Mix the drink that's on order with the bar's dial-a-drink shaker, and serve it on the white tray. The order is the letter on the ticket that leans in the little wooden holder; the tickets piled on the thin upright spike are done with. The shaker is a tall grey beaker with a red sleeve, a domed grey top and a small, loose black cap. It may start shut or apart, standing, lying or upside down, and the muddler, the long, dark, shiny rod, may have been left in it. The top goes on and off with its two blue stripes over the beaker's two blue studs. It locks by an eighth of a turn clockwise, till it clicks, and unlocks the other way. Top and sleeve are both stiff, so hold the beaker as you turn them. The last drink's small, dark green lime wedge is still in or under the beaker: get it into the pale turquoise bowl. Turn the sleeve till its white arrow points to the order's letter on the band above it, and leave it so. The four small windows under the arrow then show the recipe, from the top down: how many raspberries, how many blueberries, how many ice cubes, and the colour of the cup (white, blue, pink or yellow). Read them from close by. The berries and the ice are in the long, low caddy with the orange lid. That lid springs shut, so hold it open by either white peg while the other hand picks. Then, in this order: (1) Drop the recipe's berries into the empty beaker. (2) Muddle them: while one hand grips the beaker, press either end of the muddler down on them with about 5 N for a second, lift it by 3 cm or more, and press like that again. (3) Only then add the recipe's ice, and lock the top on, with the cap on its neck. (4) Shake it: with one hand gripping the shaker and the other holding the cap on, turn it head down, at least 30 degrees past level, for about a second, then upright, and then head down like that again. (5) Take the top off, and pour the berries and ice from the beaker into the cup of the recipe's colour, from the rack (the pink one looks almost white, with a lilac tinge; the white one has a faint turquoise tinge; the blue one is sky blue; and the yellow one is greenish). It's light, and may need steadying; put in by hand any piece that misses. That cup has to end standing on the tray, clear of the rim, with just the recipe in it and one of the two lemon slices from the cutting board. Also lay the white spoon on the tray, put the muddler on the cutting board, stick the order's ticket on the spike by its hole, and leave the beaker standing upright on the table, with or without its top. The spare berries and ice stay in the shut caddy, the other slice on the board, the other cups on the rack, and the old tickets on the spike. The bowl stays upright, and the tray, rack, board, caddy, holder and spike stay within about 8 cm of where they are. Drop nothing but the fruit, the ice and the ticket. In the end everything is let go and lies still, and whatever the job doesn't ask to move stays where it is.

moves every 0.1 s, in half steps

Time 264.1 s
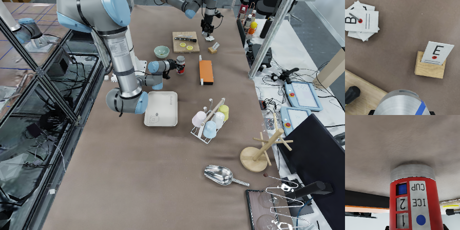C555 R519729539565541563431500572068 L571714614497600497552498415072

R498506498 L382492258493466505490
R498506498 L402492306494472505490
R498506500 L380486290493468507490
R498506500 L363480282491466507490
R498506498 L388482328493474507490
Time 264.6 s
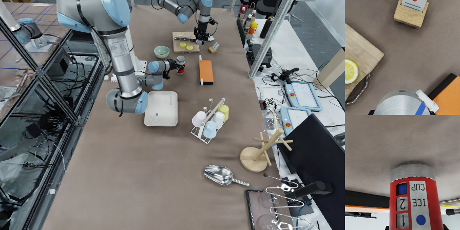C555 R519729539565541563431500572068 L554713582496600493565497424072

R498506498 L373476317491470507490
R498506498 L361472319491470509490
R498506498 L348466314491466511490
R498506498 L343462319491466513490
R498506498 L349460336491468513490
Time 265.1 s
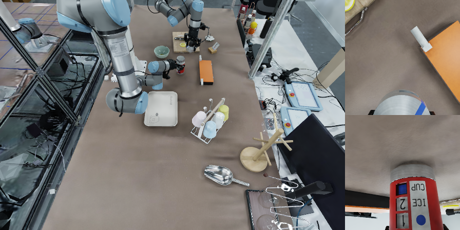C555 R519729539565541563431500572068 L534709554492599487577497436072

R498506498 L365462360491472511490
R498506498 L389466390493478509490
R498506498 L419474421495484507490
R498506498 L446482450496490504490
R498506498 L469490471498494502490
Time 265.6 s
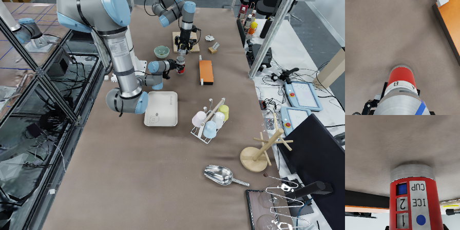C555 R519729539565541563431500572068 L518704539490598483583499445072

R498506498 L484494486
R498506498 L491496495
R498506498 L496498498
R498506498
R498506498
R498506498
R498506500
R498506498 L500512500
R498506498 L502536498
